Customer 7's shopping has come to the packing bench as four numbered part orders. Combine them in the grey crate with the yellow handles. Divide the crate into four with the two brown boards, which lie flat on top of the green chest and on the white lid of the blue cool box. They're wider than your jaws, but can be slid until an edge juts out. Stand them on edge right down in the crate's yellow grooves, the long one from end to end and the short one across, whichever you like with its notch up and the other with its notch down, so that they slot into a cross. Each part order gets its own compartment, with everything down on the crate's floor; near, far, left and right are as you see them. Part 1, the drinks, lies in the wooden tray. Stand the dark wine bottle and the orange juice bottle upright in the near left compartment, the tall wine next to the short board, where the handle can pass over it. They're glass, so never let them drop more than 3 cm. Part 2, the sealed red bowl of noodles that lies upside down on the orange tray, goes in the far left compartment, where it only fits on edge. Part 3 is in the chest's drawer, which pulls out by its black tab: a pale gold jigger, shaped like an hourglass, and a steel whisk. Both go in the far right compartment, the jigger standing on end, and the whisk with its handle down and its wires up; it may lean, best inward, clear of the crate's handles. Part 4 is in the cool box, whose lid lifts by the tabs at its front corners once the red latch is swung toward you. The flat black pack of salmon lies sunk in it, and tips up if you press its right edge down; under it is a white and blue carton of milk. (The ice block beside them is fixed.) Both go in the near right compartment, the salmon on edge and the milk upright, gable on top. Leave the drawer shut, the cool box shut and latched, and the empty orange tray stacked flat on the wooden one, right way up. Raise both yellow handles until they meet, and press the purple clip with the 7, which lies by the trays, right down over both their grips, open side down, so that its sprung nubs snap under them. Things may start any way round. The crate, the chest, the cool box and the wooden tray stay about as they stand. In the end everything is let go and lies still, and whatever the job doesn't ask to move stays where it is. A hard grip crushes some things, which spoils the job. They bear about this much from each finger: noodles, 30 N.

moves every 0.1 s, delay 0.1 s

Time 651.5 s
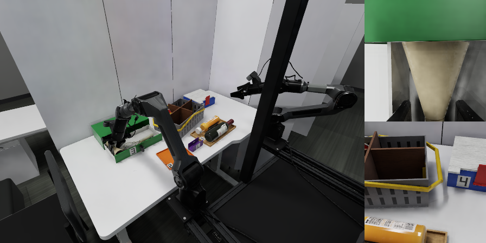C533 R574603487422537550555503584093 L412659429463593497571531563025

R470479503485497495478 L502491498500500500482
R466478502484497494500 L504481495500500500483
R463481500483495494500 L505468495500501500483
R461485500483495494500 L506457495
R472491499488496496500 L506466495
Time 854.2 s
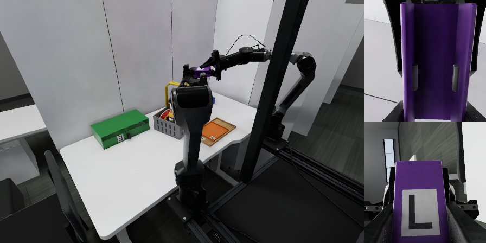C533 R523566459408524470522597511036 L516567462531482593522597511036

hold
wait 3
L500500500500500500525
L500500500500500500525
L500500500500500500521
hold
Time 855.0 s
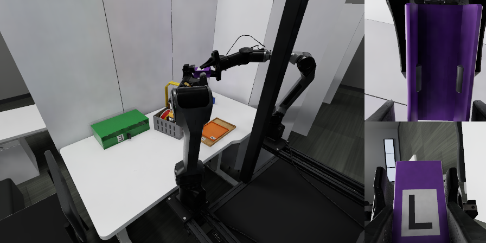C533 R523567459408524470522597511036 L516567462531482593523597511057

hold
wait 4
L495504487
L489507473
L486511464
R495504502507498497490 L489516466494501493500
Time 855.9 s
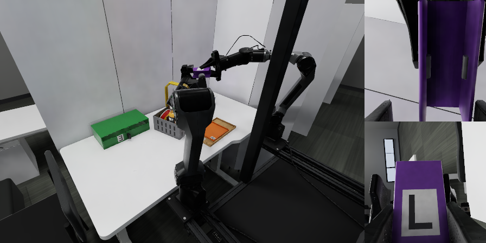C533 R523567459408524470522597511036 L513567457530481594522597513059

R490508503514497494490 L491519470490501487500
R487513505519496492490 L492520478487501482500
R487516506521495491490 L493521485487500480500
R487516510522496491490 L493522489486499479500
R488516512523496490490 L492523491486498479500
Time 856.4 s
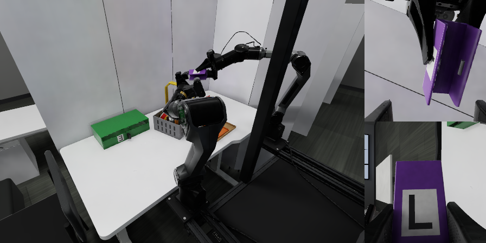C533 R519570462411537473529591530036 L510571446527484595541591504059

R488515514523497490490 L491523492486498479500
R488514517523498490490 L492523493486498479500
R488512520523499491490 L492523493486497479500
R488511522523500492490 L492523492486496478500
R487508524523500492490 L491524492487496478500
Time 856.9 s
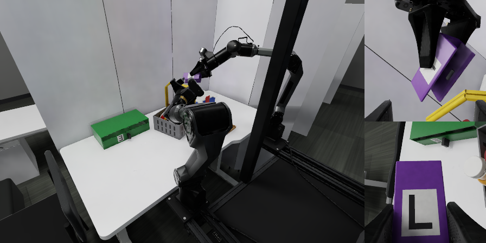C533 R512576470418556487539571559036 L507577442520492598568573492059

R487506526523501492490 L491525492487496478500
R487504528524502493490 L491524491488495478500
R487503529524503493490 L491524491488495478500
R486502531524504494490 L491524490488495478500
R486501532524504494490 L490524490488494478500
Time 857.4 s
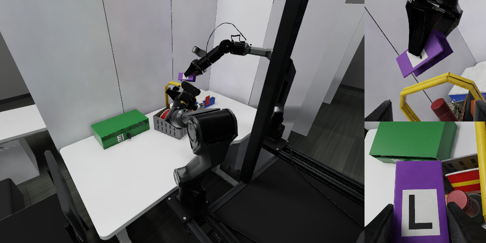C533 R507579479423563505545548575036 L504582439513499599586550489059

R486501532524505494490 L491524490489494478500
R486501532524505493490 L491525490489494479500
R487502530522505493490 L492524490490493480500
R489502527520505494490 L492523491491494482500
R491502522517504495490 L493520492492495485500
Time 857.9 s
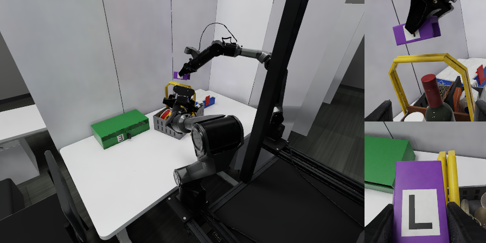C533 R500581491429564529552519583036 L501588435506506600597523493059

R494504515512503497490 L495517493494496487500
R497505510508502498490 L496515494494496490500
R498506507506501499490 L496515495495497493500
R497506505505500500490 L496514496495497494500
R496507504505500500490 L497513496495497494500
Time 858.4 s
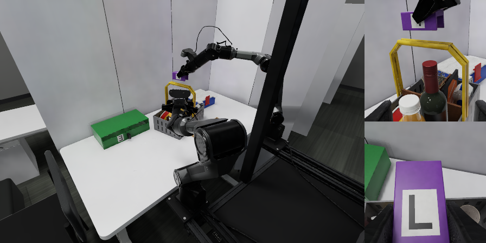C533 R498584497434563540555505583036 L499591433502510600600507497059

R496506503505500500490 L497512496496497494500
R497506503505500500490 L497513496495497494500
R498504502504500501490 L498512497496498496500
R498501502 L498510498497498497500
R498498501 L499509498497499499500
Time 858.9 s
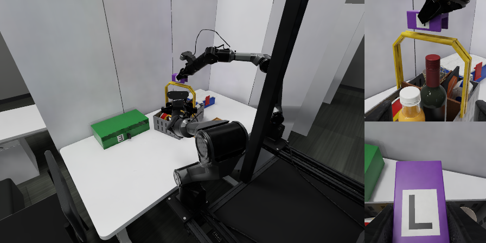C533 R497587498434562542555502583036 L499593432500511599600500500059

R499497500 L499509498497499499500
R499497500 L500508499497500499500
R499497500 L500509499497500500500
R499497500 L500508499
L500506499
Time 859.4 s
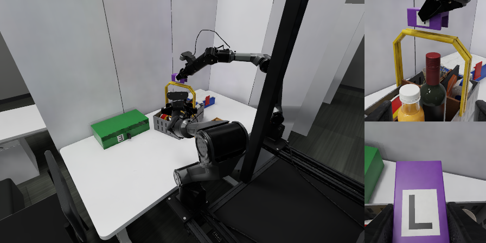C533 R497587498434561543555501583036 L498593431500512599600499500059

L499504500
hold
hold
hold
hold
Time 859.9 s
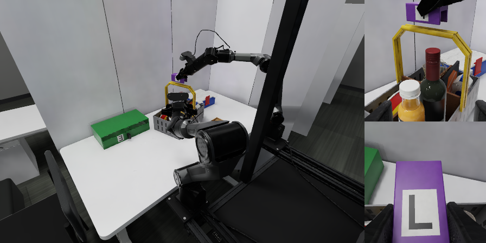C533 R497587498434561543555501583036 L498595431500514599600500500059

R501503501
R501507501
R501506501
hold
R501502501
R501506502
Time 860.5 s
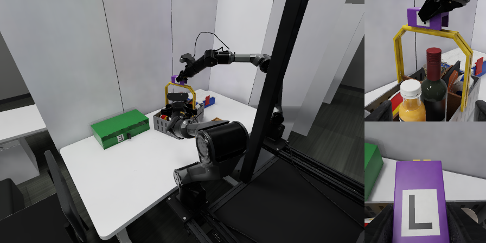C533 R497590498434561543555501584036 L498595431500514599600500500059

R501510502
R501510502
R501511501
R501512500
R501513500
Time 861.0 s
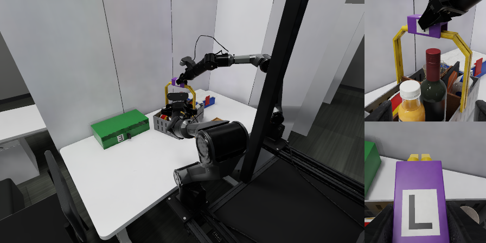C533 R497593498433560544555500584036 L498594431500513599600500500059

R501515501
R501517500
R501518500498501497490
R501517500498501497490
R500514501
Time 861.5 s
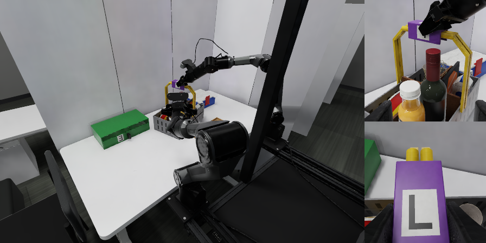C533 R497597498433560543555501583036 L498594431500513599600500500059

R500513501
R501513501
R501513501
R501513501
R501513501
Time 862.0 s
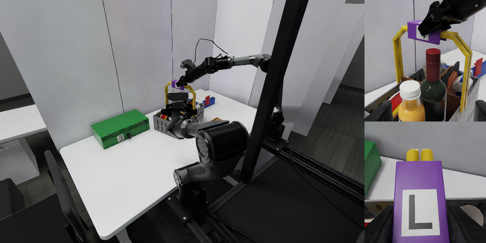C533 R497597498432559544555501583036 L498594431500513599600500500059

R501513501
R502512501
R501512500
R501511500
R502511500
R502511500
R502511500
R502511500
R502511500499501497521
R502511500499501497521
R502511500499501498518
hold
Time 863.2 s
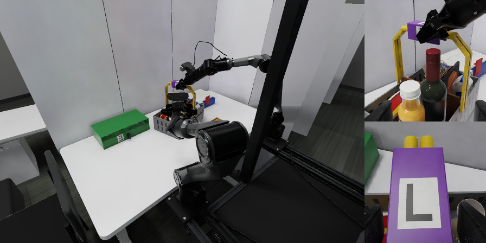C533 R497602498434562543555501583055 L498594431500513599600500500059

R500490501
R499489501
R499490501
R499490501
R500492501
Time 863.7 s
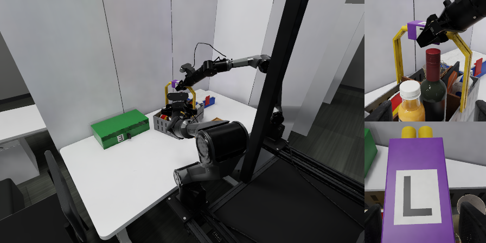C533 R497602498435562543556501583056 L498594431500513599600500500059

R511474491501499502500
R522456482501499503500
R535450477501497503500
R543454476500496502500
R546472482500495501500
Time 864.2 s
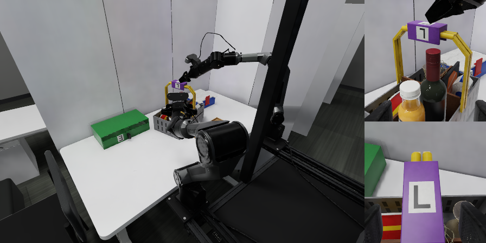C533 R504586493430557543554502584056 L498594431500513599600500500059

R545486487500495501500
R534497492500496501500
R532500492501495503500
R534499491501494505500
R527499493501494504500
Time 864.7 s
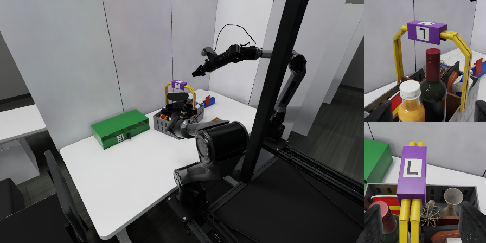C533 R521578488425553540549503587056 L499594431500513599600500500059

R529500492501494505500
R532502491502494506500
R525504492501496505500
R526505492502496506500
R530507491503496507500
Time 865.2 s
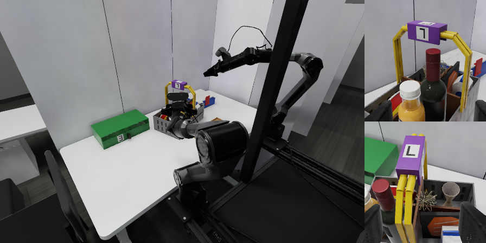C533 R534577485419546536542504591056 L499594431500513599600500500059

R523507493502496505500
R525508492502497506500
R529510490503496507500
R522509492502497506500
R520510493503498506500
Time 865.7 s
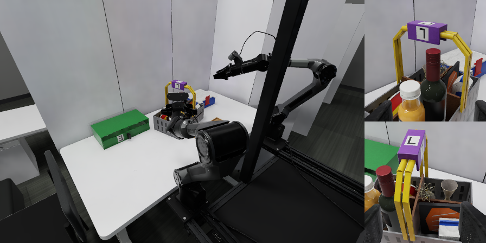C533 R546579482413537534538503593056 L499594431500513599600500500059

R519511493503498506500
R521512493503499506500
R514509496502499504500
R511508497502499503500
R509508498502499503500
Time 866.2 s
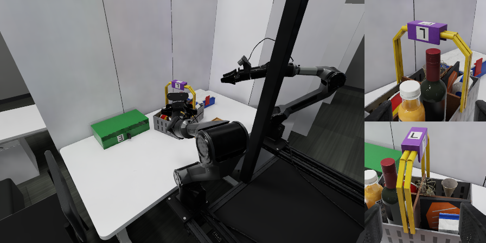C533 R554582480410529533535502594056 L499594431500513599600500500059

R509509497
R507509498501500502500
R506508498
R506508498500500502500
R506508498501500502500
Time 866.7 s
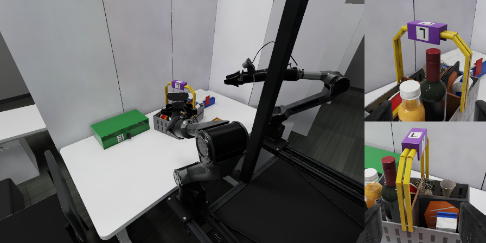C533 R558583478409525533535501594056 L499594431500513599600500500059

R506508498
R503506499
R501504500
R500504501
R500504501
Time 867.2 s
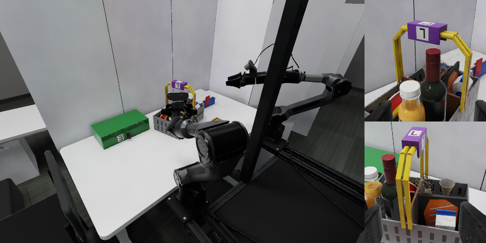C533 R560585478409523533534500594056 L499594431500513599600500500059

R499504501
R499503500
R499503500
R499502500
R499502500
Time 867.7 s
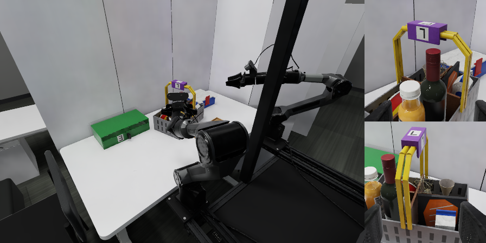C533 R560585478409523533535501594056 L499594431500513599600500500059

hold
hold
hold
hold
hold
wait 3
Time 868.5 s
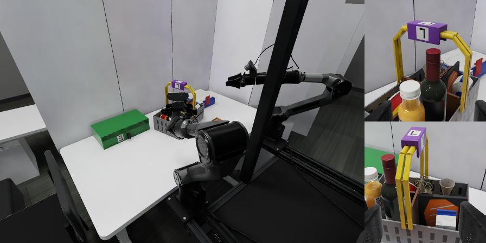C533 R560585478409523534535501594056 L499594431500513599600500500059

hold
hold
hold
hold
hold
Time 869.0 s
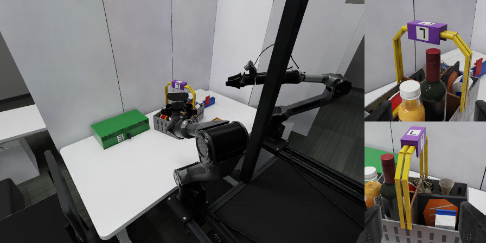C533 R560585478409523534535501594056 L499594431500513599600500500059

done
